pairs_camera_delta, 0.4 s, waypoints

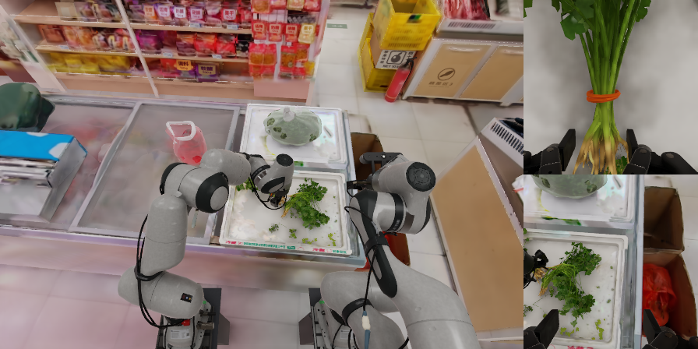R 365 42 965, 0 10 99, 100 1 0, 89. L 91 136 1368, 0 55 83, 61 -66 44, 58. Camera 1255, -1 -55 -83

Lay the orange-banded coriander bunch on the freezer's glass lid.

L: position x=+1 y=+1 z=+3 rotation rx=+0.1 ry=-0.1 rz=+0.0 grip=+1
